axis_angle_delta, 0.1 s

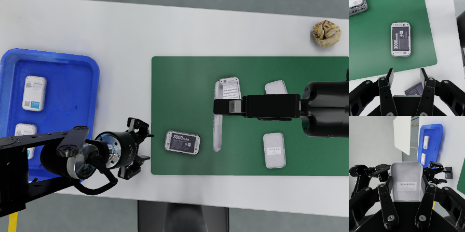R 327 -38 343, -1 95 -31, 0 -31 -95, 59. L 231 104 92, -5 -37 -93, -99 14 -1, 56. Camera 307 31 695, 1 1 -100, 4 -100 -1

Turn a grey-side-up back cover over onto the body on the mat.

right position: -0.5 0.6 1.4; rotation: 0.73 -0.32 0.61 2.6; gripper: 5.3
left position: 0.0 0.0 0.0; gripper: 5.6
